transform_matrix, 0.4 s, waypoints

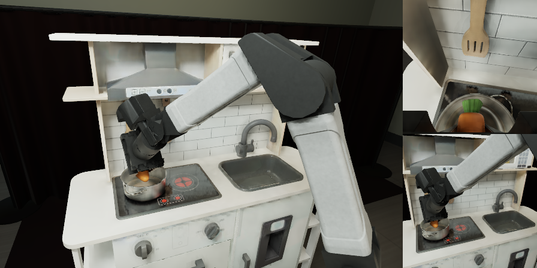R 444 262 62, 77 13 -62, 17 -98 0, 34. Camera -146 322 424, 86 -34 -39, -35 -94 4
matrix: 0.612 0.174 0.772 0.444 0.110 -0.985 0.134 0.262 0.783 0.003 -0.622 0.062; gripper: 0.034

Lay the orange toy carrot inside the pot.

matrix: 0.711 0.160 0.685 0.446 0.121 -0.987 0.105 0.257 0.693 0.008 -0.721 0.030; gripper: 0.000
